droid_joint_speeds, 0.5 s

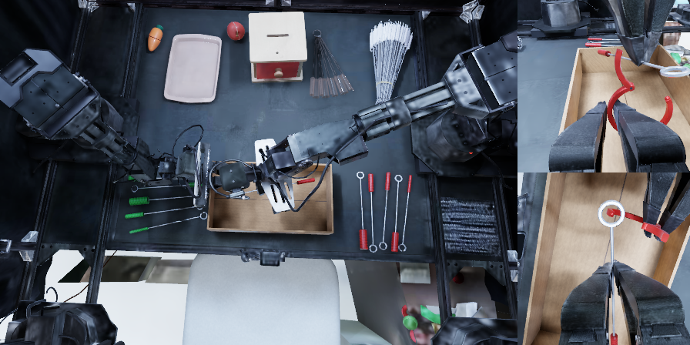R joints 19 21 -7 -1 55 2, -171 28 126, -11 31 -94, 96 29 -1, 0. L joints -38 25 56 -40 -79 6, -139 74 94, 0 -100 -9, -100 0 1, 5. Camera -312 20 831, 25 2 -97, 4 -100 -1

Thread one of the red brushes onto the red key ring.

[0.01, 0.08, 0.00, -0.01, -0.06, 0.00, 1.00, 0.00, 0.00, 0.00, 0.00, 0.00, 0.00, 1.00]
